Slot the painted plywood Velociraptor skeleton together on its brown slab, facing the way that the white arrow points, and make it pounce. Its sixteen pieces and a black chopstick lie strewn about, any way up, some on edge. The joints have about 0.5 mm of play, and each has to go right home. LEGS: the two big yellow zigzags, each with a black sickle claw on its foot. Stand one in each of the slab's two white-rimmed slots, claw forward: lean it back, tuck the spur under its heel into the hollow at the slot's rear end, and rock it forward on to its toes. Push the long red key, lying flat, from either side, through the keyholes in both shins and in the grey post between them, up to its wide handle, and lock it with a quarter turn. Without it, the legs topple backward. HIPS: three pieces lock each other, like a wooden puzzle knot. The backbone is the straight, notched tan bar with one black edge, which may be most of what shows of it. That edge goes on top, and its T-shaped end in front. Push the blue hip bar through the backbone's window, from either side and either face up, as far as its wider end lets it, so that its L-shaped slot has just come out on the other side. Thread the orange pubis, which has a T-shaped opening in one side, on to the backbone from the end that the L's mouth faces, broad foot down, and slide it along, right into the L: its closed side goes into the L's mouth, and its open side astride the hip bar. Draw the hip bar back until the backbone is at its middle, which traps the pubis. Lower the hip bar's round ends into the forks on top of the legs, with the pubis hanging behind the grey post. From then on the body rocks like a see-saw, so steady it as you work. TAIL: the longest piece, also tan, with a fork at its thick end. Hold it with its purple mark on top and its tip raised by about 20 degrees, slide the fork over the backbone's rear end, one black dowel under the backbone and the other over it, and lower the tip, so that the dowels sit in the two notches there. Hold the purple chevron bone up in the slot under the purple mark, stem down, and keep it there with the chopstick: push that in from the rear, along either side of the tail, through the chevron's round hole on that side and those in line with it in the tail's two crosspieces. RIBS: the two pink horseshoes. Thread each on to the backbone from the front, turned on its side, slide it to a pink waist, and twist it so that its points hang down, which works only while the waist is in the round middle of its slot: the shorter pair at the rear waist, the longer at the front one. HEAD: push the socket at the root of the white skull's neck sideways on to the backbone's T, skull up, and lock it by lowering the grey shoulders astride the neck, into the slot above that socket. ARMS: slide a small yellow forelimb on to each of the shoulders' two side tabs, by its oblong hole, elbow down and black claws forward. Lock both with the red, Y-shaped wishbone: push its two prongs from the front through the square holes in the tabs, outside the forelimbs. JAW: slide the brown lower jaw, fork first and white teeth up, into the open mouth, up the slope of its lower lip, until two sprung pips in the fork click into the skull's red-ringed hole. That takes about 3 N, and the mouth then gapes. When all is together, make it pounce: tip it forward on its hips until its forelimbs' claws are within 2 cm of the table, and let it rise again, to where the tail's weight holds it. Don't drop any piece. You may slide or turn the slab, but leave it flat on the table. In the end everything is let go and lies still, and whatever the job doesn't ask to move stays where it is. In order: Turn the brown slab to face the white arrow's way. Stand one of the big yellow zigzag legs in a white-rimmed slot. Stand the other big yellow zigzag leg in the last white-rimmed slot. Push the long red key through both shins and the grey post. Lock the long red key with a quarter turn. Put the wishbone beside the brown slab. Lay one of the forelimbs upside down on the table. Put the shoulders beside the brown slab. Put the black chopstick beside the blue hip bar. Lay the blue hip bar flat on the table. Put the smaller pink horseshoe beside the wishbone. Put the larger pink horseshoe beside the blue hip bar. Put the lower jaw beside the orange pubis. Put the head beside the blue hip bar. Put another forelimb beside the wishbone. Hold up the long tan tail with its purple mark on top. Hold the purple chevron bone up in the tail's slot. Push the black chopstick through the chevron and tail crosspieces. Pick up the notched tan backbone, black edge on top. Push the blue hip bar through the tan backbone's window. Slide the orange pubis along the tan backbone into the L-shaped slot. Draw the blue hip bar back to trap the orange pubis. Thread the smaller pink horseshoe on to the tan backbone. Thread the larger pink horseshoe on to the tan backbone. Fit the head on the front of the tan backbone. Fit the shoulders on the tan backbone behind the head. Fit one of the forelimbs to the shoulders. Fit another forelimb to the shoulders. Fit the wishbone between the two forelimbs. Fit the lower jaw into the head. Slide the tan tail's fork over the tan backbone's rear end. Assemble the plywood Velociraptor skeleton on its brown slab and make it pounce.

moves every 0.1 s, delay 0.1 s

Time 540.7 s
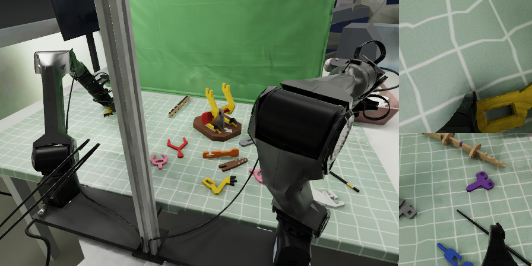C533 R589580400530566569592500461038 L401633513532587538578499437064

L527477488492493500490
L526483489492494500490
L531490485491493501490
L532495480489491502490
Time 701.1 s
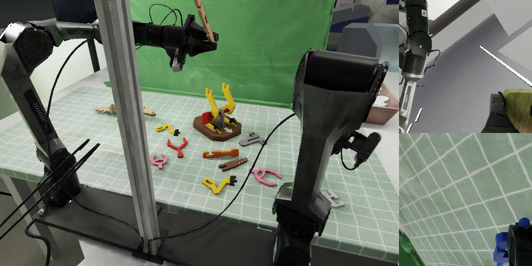C533 R595613403532580551440559445007 L511540423598506483518439578024

R506461519512495485495
R503460518513494485495
R500456519514493484495
R500461517512494487495
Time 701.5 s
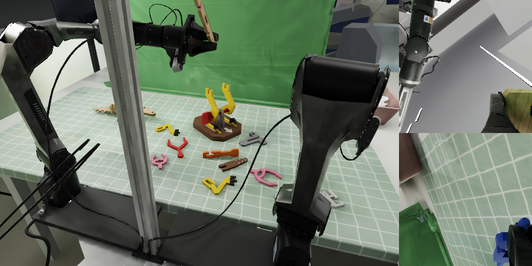C533 R596603408540567562455574449007 L511540423598506483518439578024

R498457517513494486495
R497453516514494484495
R497456514513495486495
R495454513514495485495
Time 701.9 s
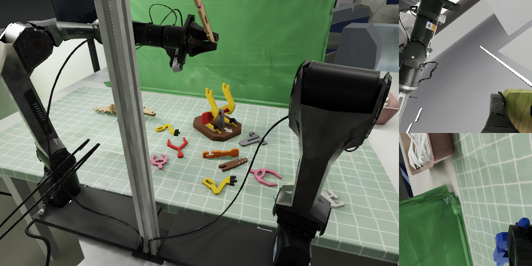C533 R595593413542554572469584455007 L511540423598506483518439578024

R493451513515496485495
R494455510513497486495
R493452509514497486495
R491449507515496485495
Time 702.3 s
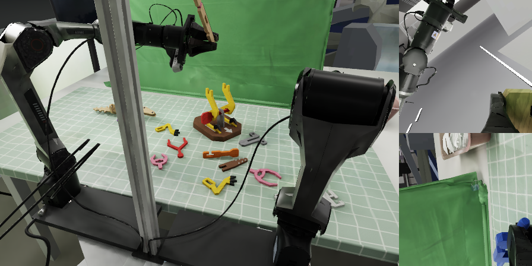C533 R593583417543540581483592464007 L511540423598506483518439578024

R492453506514496487495
R488451505515495487495
R484449504516493487495
R485452503516494488495
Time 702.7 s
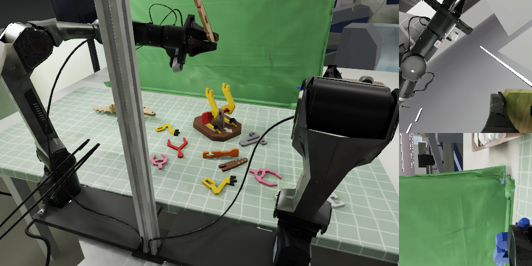C533 R589573420543525587496597475007 L511540423598506483518439578024

R481451502516492488495
R478450501517491488495
R478454500515492489495
R475453498516491490495
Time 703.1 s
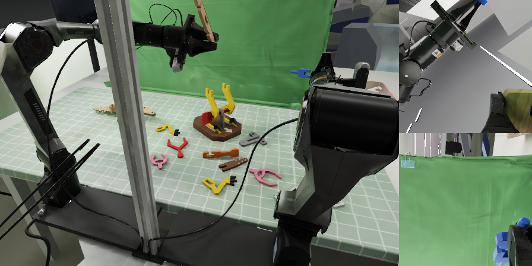C533 R583561421536508593508599488007 L511540423598506483518439578024

R473453496516490490495
R474456496515491490495
R471456494515490490495
R469456492516489490495
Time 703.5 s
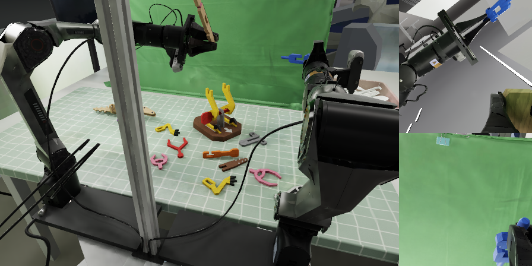C533 R575552422527494596516599502007 L511540423598506483518439578024

R471458490515490491495
R468459488515489491495
R465459486515488491495
R468462486514488492495
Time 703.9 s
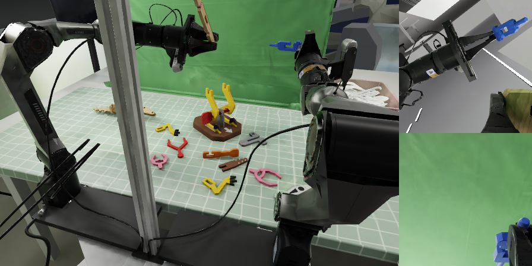C533 R565543420514480597523596516007 L511540423598506483518439578024

R466463484514487492495
R463464481514486492495
R466467481514488492495
R465468478514487492495
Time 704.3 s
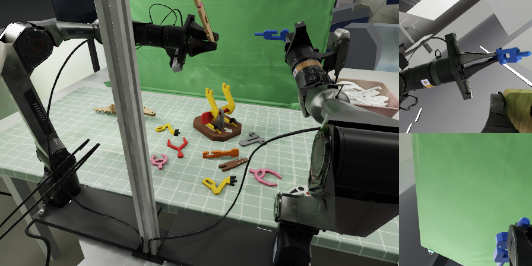C533 R555535417499469595527592530007 L511540423598506483518439578024

R463469476514487492495
R465471477512487493495
R468474477512488493495
R472478477510489493495
